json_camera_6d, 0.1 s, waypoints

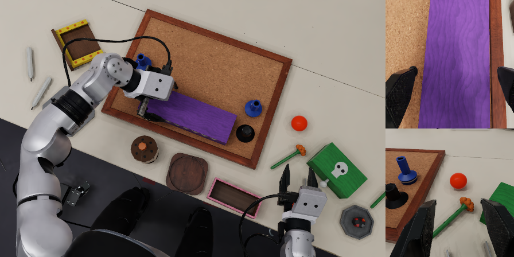R 228 91 758, 16 -87 47, 98 18 -1, 45. L -58 -59 819, 62 35 70, -31 93 -19, 80. Camera 849, 0 -22 -97
{"right": {"position": [0.228, 0.091, 0.758], "rotation": [0.072, -0.468, -0.881, 0.984, 0.175, -0.013], "gripper": 0.045}, "left": {"position": [-0.058, -0.059, 0.819], "rotation": [0.721, 0.097, -0.686, -0.309, 0.931, -0.193], "gripper": 0.080}}

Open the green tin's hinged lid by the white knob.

{"right": {"position": [0.233, 0.102, 0.761], "rotation": [0.158, -0.489, -0.858, 0.916, 0.398, -0.059], "gripper": 0.045}, "left": {"position": [-0.066, -0.063, 0.804], "rotation": [0.669, -0.030, -0.743, -0.143, 0.975, -0.168], "gripper": 0.082}}
